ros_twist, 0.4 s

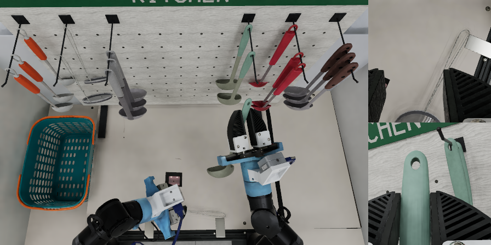R 342 -146 499, 93 17 32, 25 -94 -23, 20. L 156 12 261, 15 -58 -80, -93 -37 9, 39. Camera 148 4 1021, 32 -2 -95, -2 -100 1

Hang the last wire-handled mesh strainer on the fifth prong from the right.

right_twist: {linear: {x: 0.016, y: -0.034, z: -0.004}, angular: {x: -0.32, y: -0.16, z: -0.47}}
right_gripper: {position: 0.000}
left_twist: {linear: {x: -0.044, y: -0.083, z: -0.102}, angular: {x: 0.38, y: -0.08, z: -0.42}}
left_gripper: {position: 0.040}
